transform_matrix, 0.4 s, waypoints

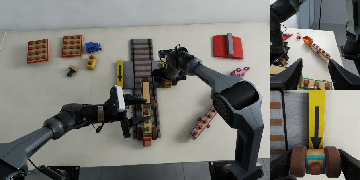R 408 -123 33, 17 0 -99, 2 -100 0, 87. L 200 -1 208, 15 -96 -25, -99 -15 0, 55. Camera -25 34 827, 43 -1 -90, -3 -100 0
right matrix: 0.985 0.022 0.171 0.408 0.021 -1.000 0.005 -0.123 0.171 -0.001 -0.985 0.033; gripper: 0.087
left matrix: 0.038 -0.989 0.145 0.200 -0.250 -0.150 -0.957 -0.001 0.968 0.000 -0.253 0.208; gripper: 0.055

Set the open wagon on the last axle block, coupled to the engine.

right matrix: 0.983 0.031 0.180 0.404 0.027 -0.999 0.025 -0.119 0.181 -0.020 -0.983 0.074; gripper: 0.089
left matrix: 0.038 -0.989 0.145 0.200 -0.250 -0.150 -0.957 -0.001 0.967 0.000 -0.253 0.208; gripper: 0.056
